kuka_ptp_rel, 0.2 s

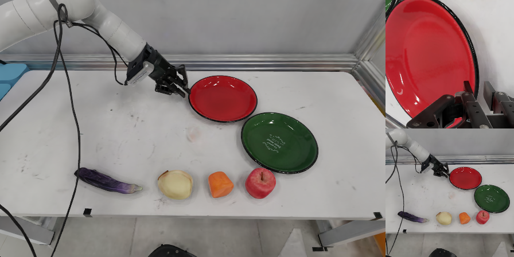R joints 24 30 174 -91 -65 -62 -120, 598 132 54, 34 -53 -77, -42 65 -63, 21. Camera 151 -165 526, 53 32 -78, 51 -86 0

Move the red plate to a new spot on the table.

PTP_REL {A1 -1.51, A2 1.16, A3 -0.50, A4 0.00, A5 -0.85, A6 2.06, A7 0.40}
GRIP(20.7)
